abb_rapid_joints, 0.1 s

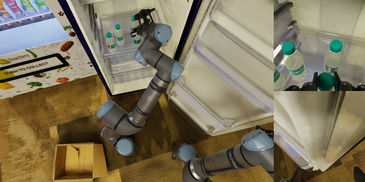R joints -139 -75 -44 -131 111 -45, 142 -443 726, 49 -1 -87, -1 -100 0, 88. L joints 56 -74 33 -68 -46 -60, 652 169 686, 58 45 -68, 57 -82 -5, 29. Camera 31 78 1490, 30 7 -95, 9 -100 -5
T_ROB_R: MoveAbsJ [-139.0,-75.0,-43.8,-130.7,111.3,-44.9], vmax, fine, tool0;
T_ROB_R: g_MoveTo 87.5;
T_ROB_L: MoveAbsJ [56.5,-74.1,33.2,-68.3,-46.4,-59.8], vmax, fine, tool0;
T_ROB_L: g_MoveTo 29.2;

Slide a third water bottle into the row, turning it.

T_ROB_L: MoveAbsJ [54.6,-70.3,26.6,-57.5,-42.7,-71.3], vmax, fine, tool0;
T_ROB_L: g_MoveTo 20.1;
